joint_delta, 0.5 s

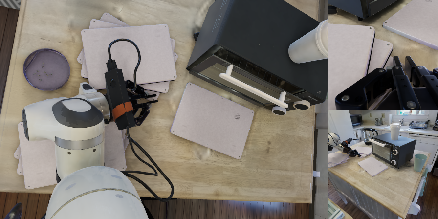R joints 36 41 -9 -114 -62 111 -28, 540 45 24, 21 -87 -44, -97 -23 0, 14. Camera 454 202 735, 7 -26 -96, -3 -97 26

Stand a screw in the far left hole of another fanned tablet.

R447379528433569602416501
